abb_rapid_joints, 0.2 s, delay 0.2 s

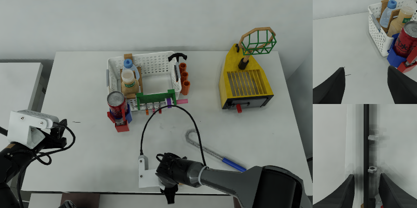R joints 66 107 -59 4 46 -33, 119 -3 17, -2 0 -100, 99 10 -2, 27. L joints 42 47 -43 -51 65 66, 237 308 267, 80 -18 -58, -22 -98 0, 49. Camera 3 14 854, 44 3 -90, 2 -100 -3
T_ROB_R: MoveAbsJ [66.4,107.2,-59.3,3.5,46.2,-32.7], vmax, fine, tool0;
T_ROB_R: g_MoveTo 27.5;
T_ROB_L: MoveAbsJ [42.3,46.6,-42.6,-50.7,64.6,65.8], vmax, fine, tool0;
T_ROB_L: g_MoveTo 48.9;

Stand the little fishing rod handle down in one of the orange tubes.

T_ROB_R: MoveAbsJ [66.4,107.5,-59.2,3.5,45.8,-32.8], vmax, fine, tool0;
T_ROB_R: g_MoveTo 23.3;
T_ROB_L: MoveAbsJ [41.8,46.7,-42.5,-51.2,64.4,66.2], vmax, fine, tool0;
T_ROB_L: g_MoveTo 48.6;
